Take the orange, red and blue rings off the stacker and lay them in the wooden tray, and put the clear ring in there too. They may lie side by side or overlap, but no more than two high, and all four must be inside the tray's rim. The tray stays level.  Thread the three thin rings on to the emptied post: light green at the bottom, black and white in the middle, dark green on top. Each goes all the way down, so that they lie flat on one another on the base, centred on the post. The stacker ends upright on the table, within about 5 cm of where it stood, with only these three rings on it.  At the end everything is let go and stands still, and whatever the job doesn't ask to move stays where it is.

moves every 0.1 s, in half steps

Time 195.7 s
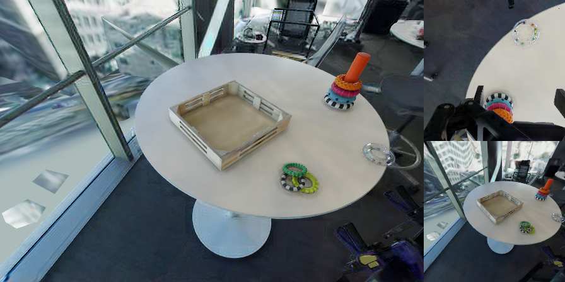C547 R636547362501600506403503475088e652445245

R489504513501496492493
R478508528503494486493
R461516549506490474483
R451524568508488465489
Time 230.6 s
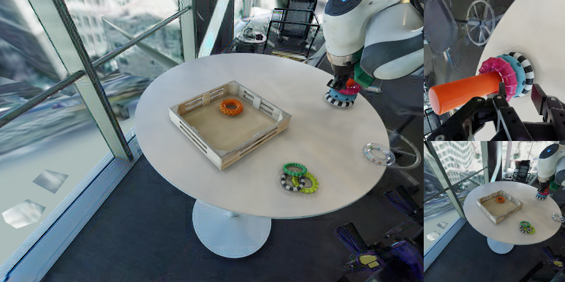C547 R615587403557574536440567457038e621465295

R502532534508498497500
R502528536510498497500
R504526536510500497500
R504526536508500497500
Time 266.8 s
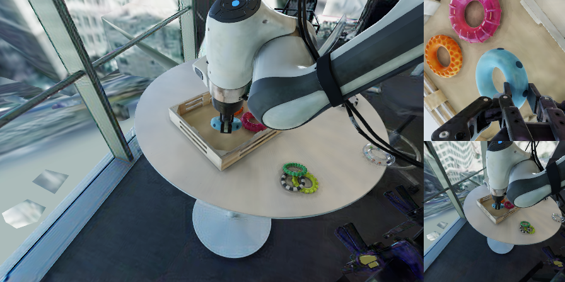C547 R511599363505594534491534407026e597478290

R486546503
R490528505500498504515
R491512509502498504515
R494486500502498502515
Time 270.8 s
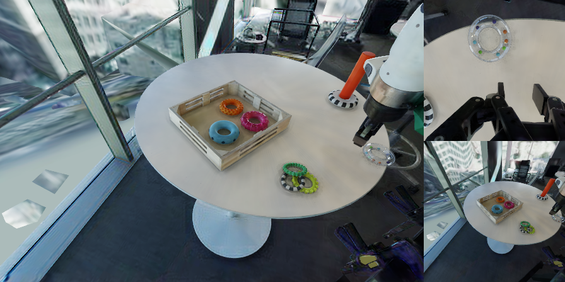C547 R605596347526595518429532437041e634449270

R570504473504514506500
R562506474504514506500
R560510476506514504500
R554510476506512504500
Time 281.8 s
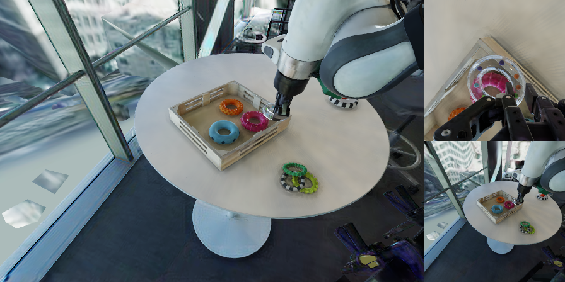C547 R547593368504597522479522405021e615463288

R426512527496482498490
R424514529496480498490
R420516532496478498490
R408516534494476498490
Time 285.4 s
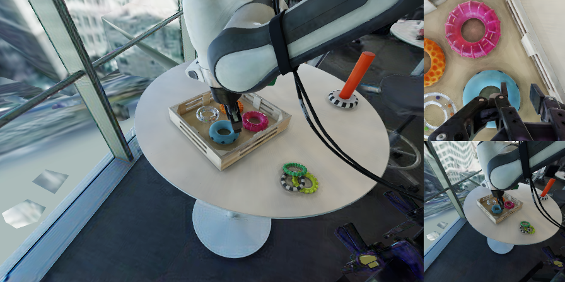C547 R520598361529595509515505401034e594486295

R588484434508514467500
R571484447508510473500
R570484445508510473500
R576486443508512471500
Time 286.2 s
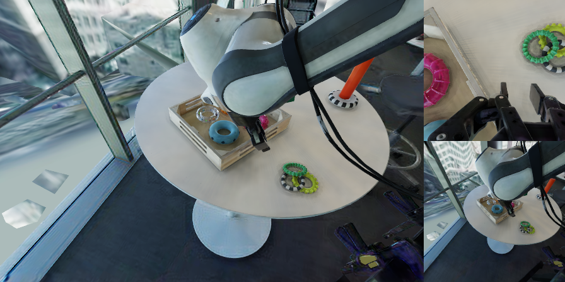C547 R538599344552586502505500400034e593481290

R580494436506514470500
R565492449506512476500
R561494450506512478500
R559494452506512478500
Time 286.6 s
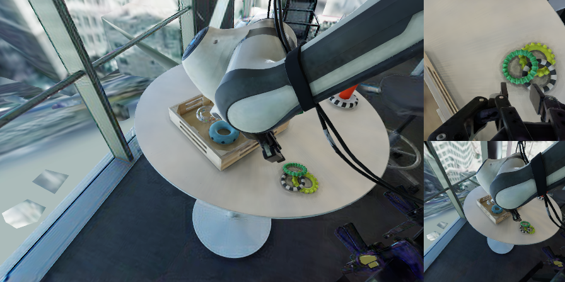C547 R546600336562579499500498400034e593481289

R557494452505512480500
R551494454505512482500
R543494459505512484500
R532490472505510488500
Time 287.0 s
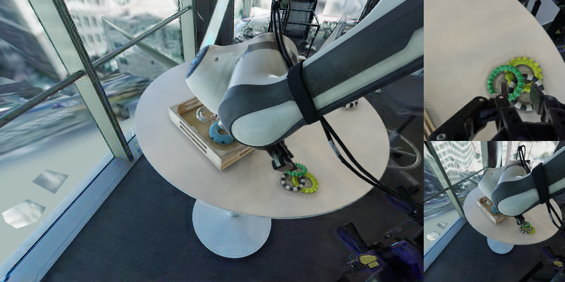C547 R553602331568573495496497400034e592481288

R523496478505508492500
R517502485506506494500
R515506487508506493500
R513510487508506493500
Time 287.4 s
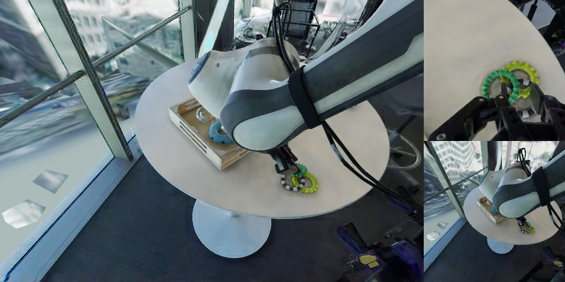C547 R555602329569572494495497400034e592481288

R511514489508506495500
R509516489506504496500
R507516491506504496500
R504512494506504498500
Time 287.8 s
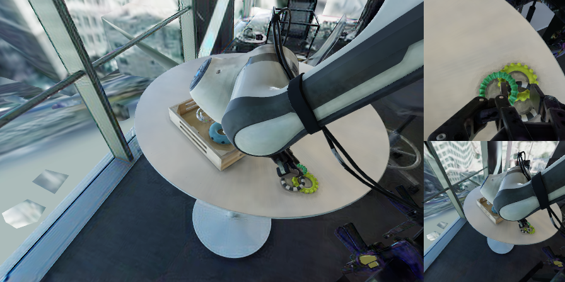C547 R556604328570571494494497400034e592482288

R502508496508504497500
R500504496508504497500
R498502498508504499500
R498502498508504499500
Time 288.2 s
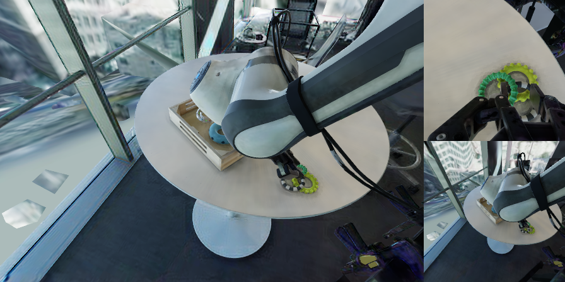C547 R556604328571570494494498400034e591482288

R498502498506502500500
hold
hold
hold
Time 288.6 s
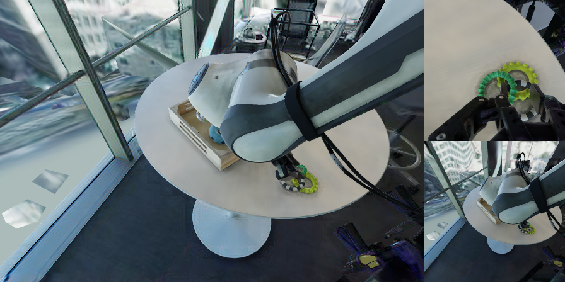C547 R556605327571570495493500400034e590482286

hold
hold
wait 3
R512504501
R524510506
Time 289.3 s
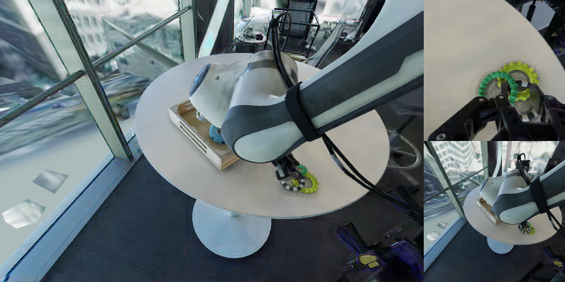C547 R556605328571570495493500400034e590482287

R526516506
R525518508
R515518507
R507518508
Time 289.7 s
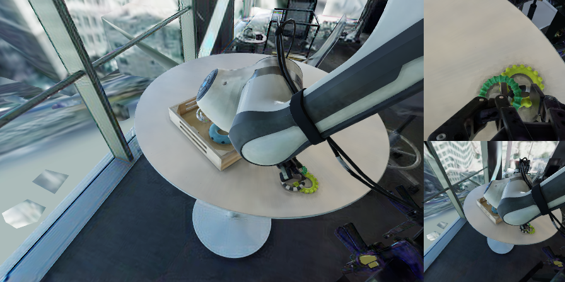C547 R559608328571570494492500400034e591482287

R501512508
R501510508
R501508508500500500466
R501508508500500500466
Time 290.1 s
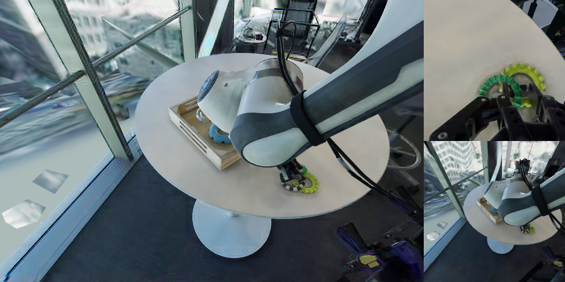C547 R559609328570571494492500400025e591482287

R501506508500500500470
R498506506500500500480
R498506504500498498489
R498506504500498498489
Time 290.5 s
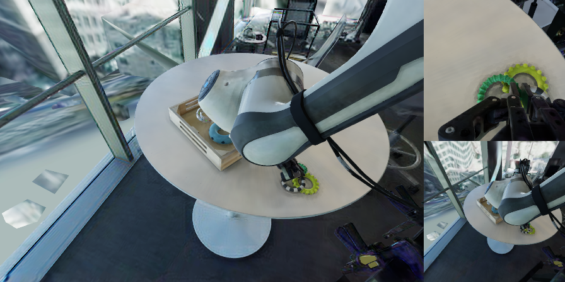C547 R560609328570571494492500400011e591482288

R502482500500498498489
R508458495
R525432518
R545406541
R562422560
R573452569
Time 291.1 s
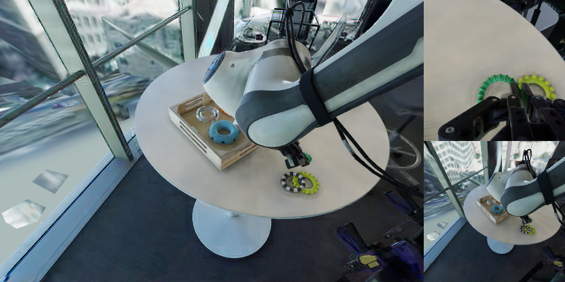C547 R563602335570571494491501400010e594479288

R575482567
R562512552
R545530539498494500490
R522534523498494500490
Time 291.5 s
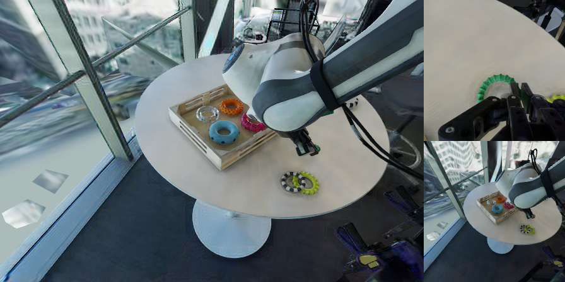C547 R572605343570571493489500401010e597479292

R507536514500492500490
R501520508500492498517
R499506508500494498517
R497494508500494498517
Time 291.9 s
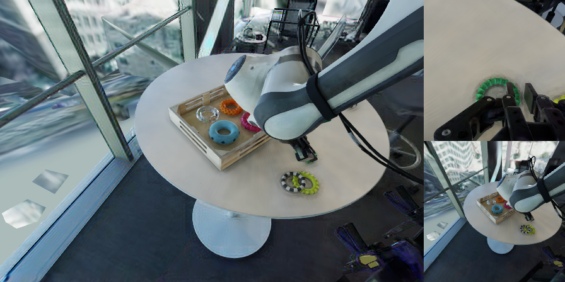C547 R573609343570571493490499400024e596481293

R495488510502494500508
R492466503
R494446496
R470446478
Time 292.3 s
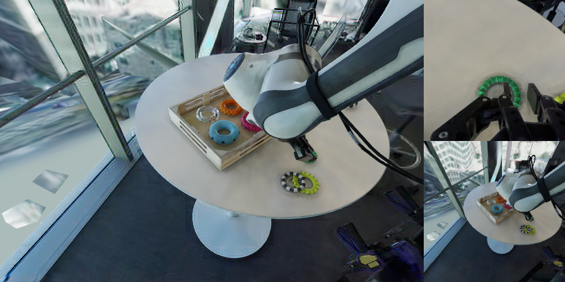C547 R572608344570571494491500400028e596481292

R449448459
R442458450
R436470444
R442478446
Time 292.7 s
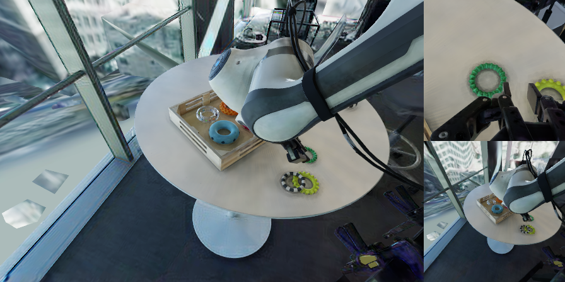C547 R563604338570572497495501400028e594480289

R449486453498506496500
R455492461498506496500
R464496468498506496500
R474496476498506496500
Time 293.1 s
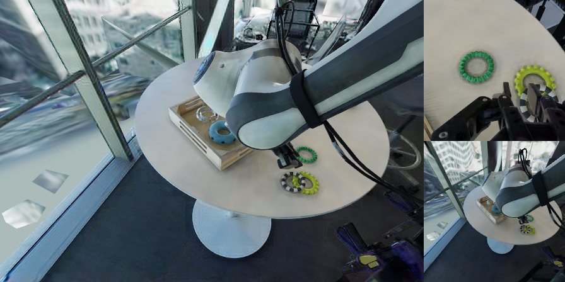C547 R557603334570572497496501400028e592481288

R483502481498506496500
R487506483498506496500
R491508483498506496500
R491510483498506496500
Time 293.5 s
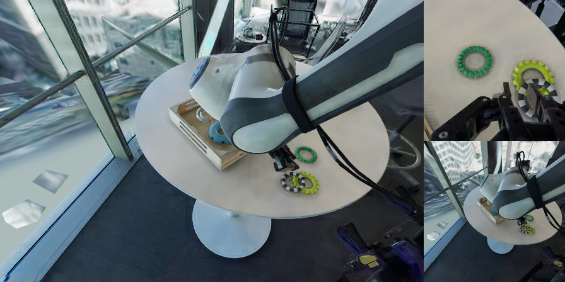C547 R555605333570571497495500400028e590483288

R491510483498506498500
R489510483500506498500
R491506483500506498500
R491502485500506498500
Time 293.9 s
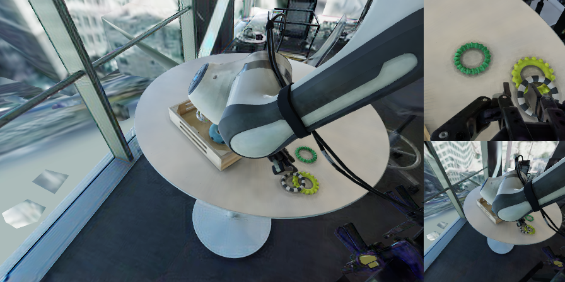C547 R555607333571571497495500400028e589485289

R491498487
R491494487
R493494486
R493492486
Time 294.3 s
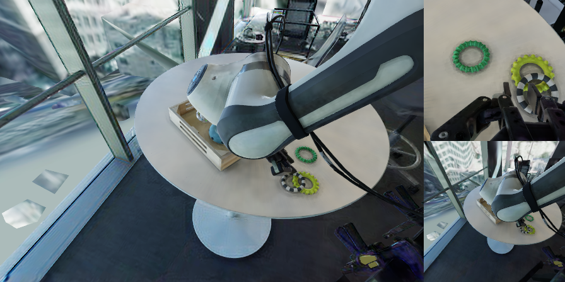C547 R554608332570571496494500400028e589486289

R497494488
R497494492
R500498498
R502500500
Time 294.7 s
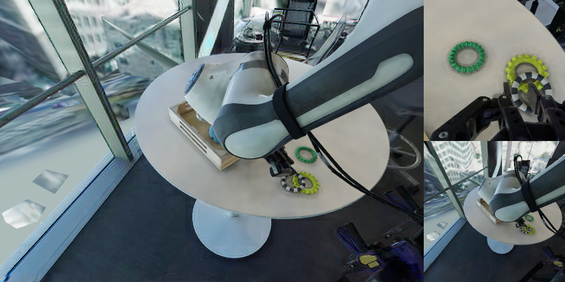C547 R553607331571570495493500400028e589486288

hold
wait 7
R510506501
R522514502
R522522502
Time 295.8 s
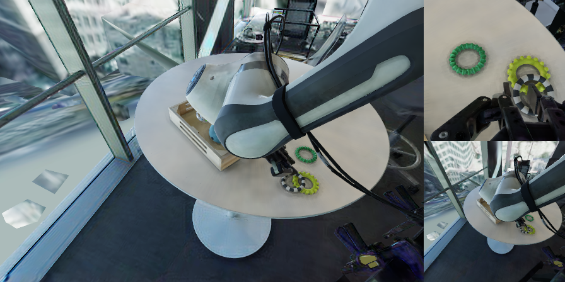C547 R555607331571570494492500400028e589486288

R520530501
R508534501
R502536504
R500528504
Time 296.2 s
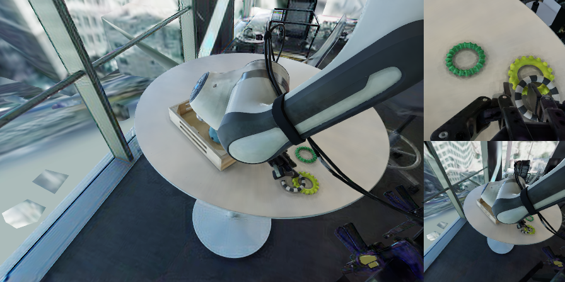C547 R557611331572569494492500400028e588487289

R498520506
R496512506500498504472
R496510506500498504472
R494508506500498504475
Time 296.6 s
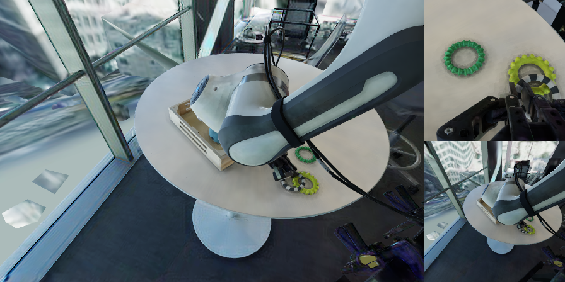C547 R557612331572569494492499400011e588488289

R496508506500498504486
R496508506500498504491
R498508504500498504491
R504488500500498504491
R508470495
R482460495500508502491
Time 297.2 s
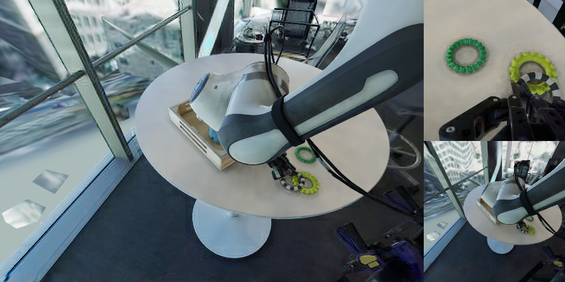C547 R556612332571570494492500400009e588488289

R455452493500516502491
R447452492500520500491
R429464489498526498491
R417482488498532496491
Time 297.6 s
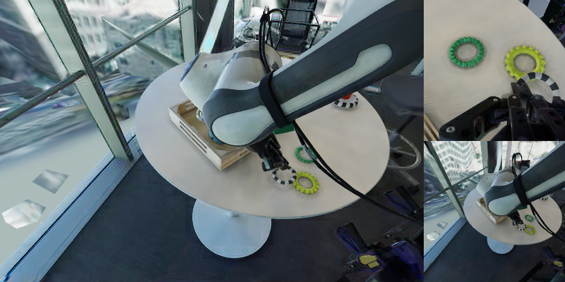C547 R548605332568572488483500402009e587489290

R433498489498526494491
R449518491498518494491
R467532490498512494491
R479534491498510494491
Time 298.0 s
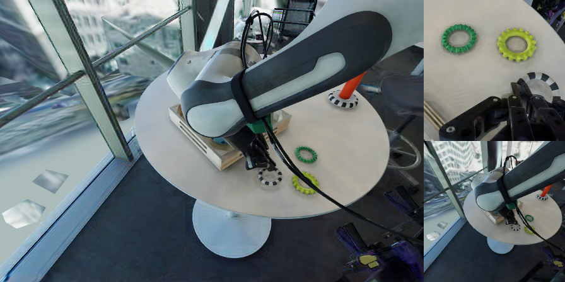C547 R541608332567572482475500403009e584498291

R485530491498506494491
R491514491498506494519
R493500490498504494519
R495490488500504494518
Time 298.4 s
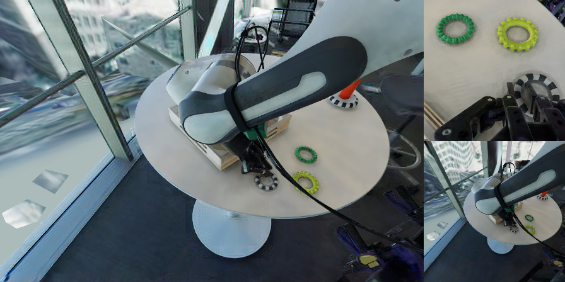C547 R540613333567572481473500404023e582503292

R495486488500504496508
R503468486
R509450483
R537448479498490496517
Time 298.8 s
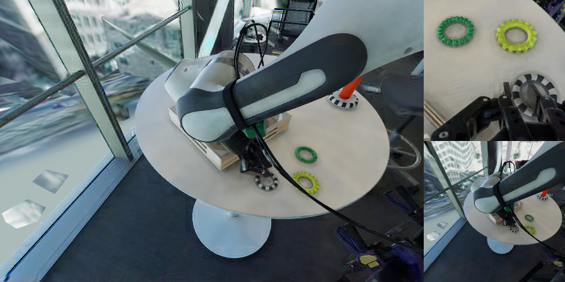C547 R539611332567572481473500404029e583502292

R564448472500478496517
R592456466500466496532
R606466467500458498522
R598470469500462498518
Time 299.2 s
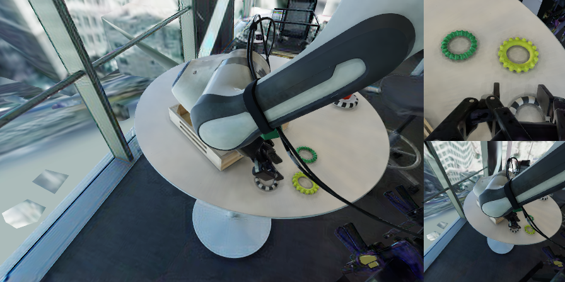C547 R547608329570571488484500401056e586492289

R594474469500464498529
R584476474500466500519
R575480479500468500517
R567480481498472500509
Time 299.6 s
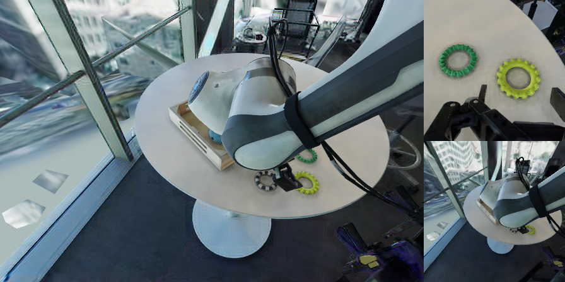C547 R557607326571570497496500400080e590482286

R553480486498478502500
R541488491500482502500
R530494494500486502500
R524500496500486500500
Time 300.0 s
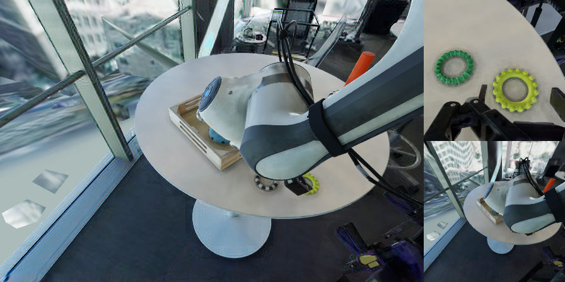C547 R561608325571570500501500400080e592479285

R520504499500488500500
R518504501500488500500
R516504501500490500500
R514500501500490500500
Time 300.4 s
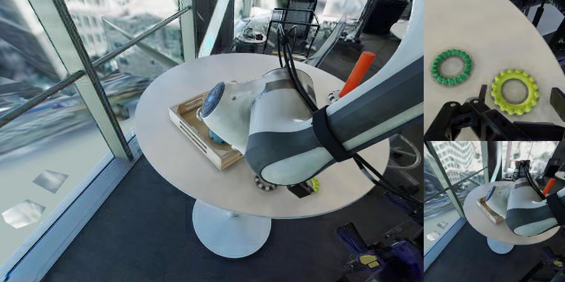C547 R562609324571570501502500400080e592479285

R512498501500490500500
R510496503500490500500
R510494503500492500500
R510494503500492500500
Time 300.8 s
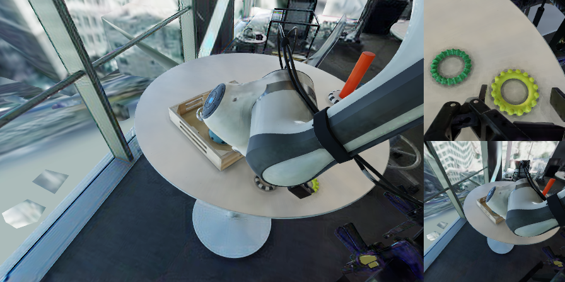C547 R562610324571570502502500400080e592479285

R510494503500492500500
R510494501500492500500
R508492499
R504490498
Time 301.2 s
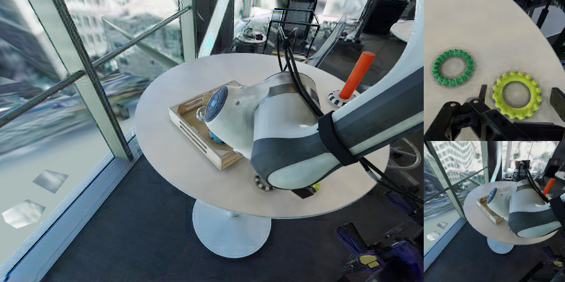C547 R563610325571570504506500400080e592478284

R502490498
R500494498
hold
hold
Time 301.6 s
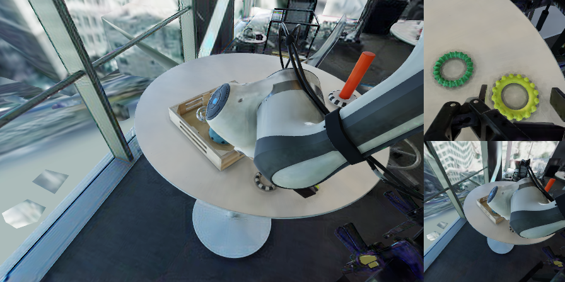C547 R564609325571570504506500400080e593477284

R498504500
R498504502
R498504502
R504512504
R513522507
R513530507
R513536507
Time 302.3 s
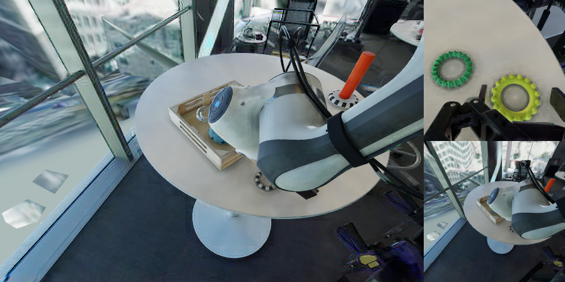C547 R565610325571571505507500400080e593477284

R509538509
R505540510
R503532510
R501526510
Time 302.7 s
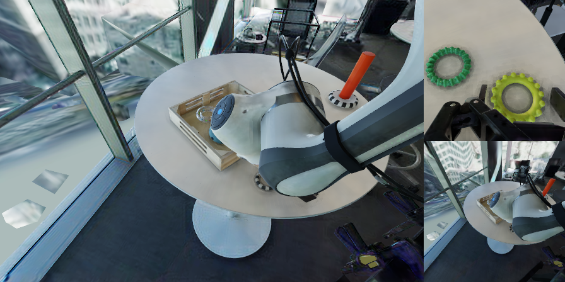C547 R566614325571571505508499400080e592479285

R499520510502504500493
R497516510502504500493
R497514510502504500493
R497516510
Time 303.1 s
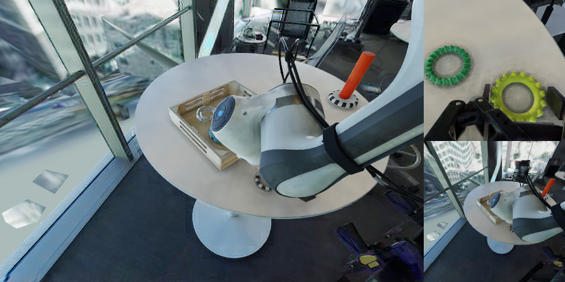C547 R566615325571571505508499400071e592479285

R497516510502504500494
R499518510
R499518510502504500488
R499518508502506500491
